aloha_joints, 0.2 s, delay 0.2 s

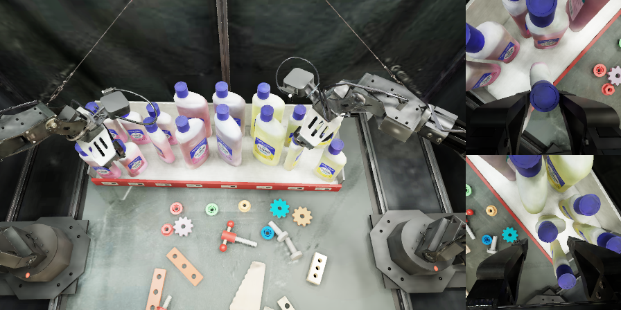R joints -39 -11 15 -2 67 1, 234 -184 224, 21 26 -94, 78 -62 0, 53. L joints 47 -25 34 -2 61 12, 221 267 184, 21 -26 -94, -77 -63 1, 29. Camera -140 -20 875, 44 1 -90, -1 -100 -2
[0.824, -0.429, 0.585, -0.039, 1.071, 0.206, 0.55, -0.683, -0.198, 0.259, -0.030, 1.164, 0.020, 0.98]

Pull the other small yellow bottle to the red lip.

[0.824, -0.431, 0.589, -0.039, 1.067, 0.206, 1.00, -0.682, -0.198, 0.259, -0.030, 1.164, 0.020, 1.00]
